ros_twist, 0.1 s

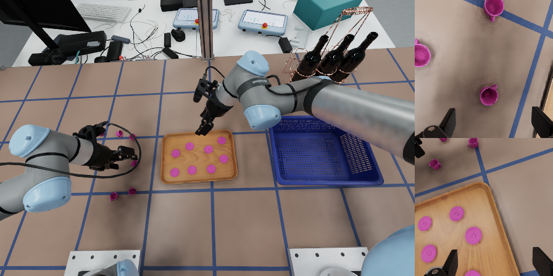R 546 37 106, -9 53 -84, 95 -20 -22, 87. L 418 322 61, 9 -28 -96, 28 -91 29, 88. Camera 225 -13 697, 41 3 -91, -2 -100 -5

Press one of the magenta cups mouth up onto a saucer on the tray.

right_twist: {linear: {x: -0.120, y: 0.139, z: -0.088}, angular: {x: 0.56, y: -0.37, z: 0.78}}
right_gripper: {position: 0.088}
left_twist: {linear: {x: 0.000, y: 0.000, z: 0.000}, angular: {x: 0.00, y: 0.00, z: 0.00}}
left_gripper: {position: 0.088}
